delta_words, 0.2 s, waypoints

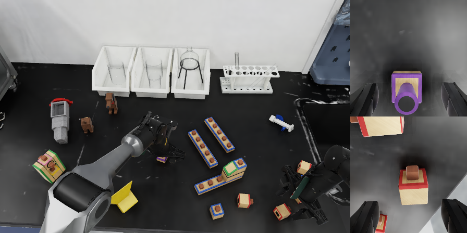R 320 704 274, -27 96 -7, 35 3 -94, 55. L -40 738 456, 10 97 24, 93 0 -37, 59. Camera 766, 0 76 65, 100 0 0

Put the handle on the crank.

R left 1 tipleft 1 open 1 L left 4 down 12 away 1 tipleft 1 open 1
